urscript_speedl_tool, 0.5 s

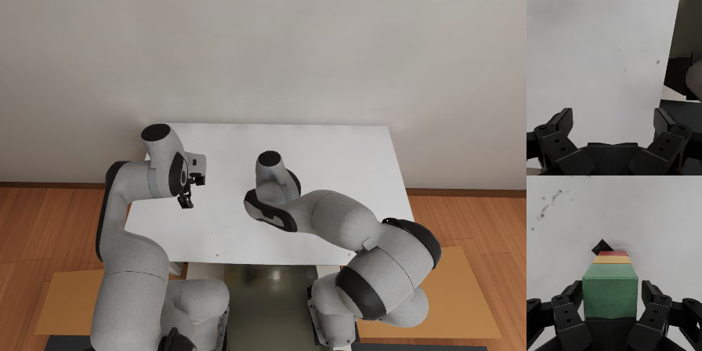R 18 1012 478, 0 100 0, -69 -1 -73, 62. L -246 832 432, 3 100 1, 8 0 -100, 85. Camera 1133, 0 85 52, 100 0 0

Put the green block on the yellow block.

speedl(in_tool([-0.001, 0.000, -0.125, -0.01, 0.00, 0.00]), a=5) # right
rq_move(0) # right
speedl(in_tool([0.000, 0.000, 0.000, 0.00, 0.00, 0.00]), a=5) # left
rq_move(0) # left
